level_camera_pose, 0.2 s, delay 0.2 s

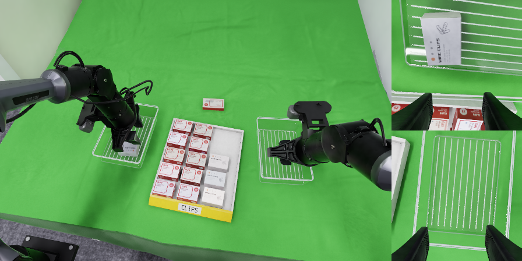R 232 563 280, -4 93 37, 100 2 5, 50. L -160 609 359, 21 98 1, 7 -3 100, 44. Camera 689, 0 85 52, 100 0 0
R558641320496593537600502505050 L460652340521598501507497600044

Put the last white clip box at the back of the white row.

L453653338518598500507499600043
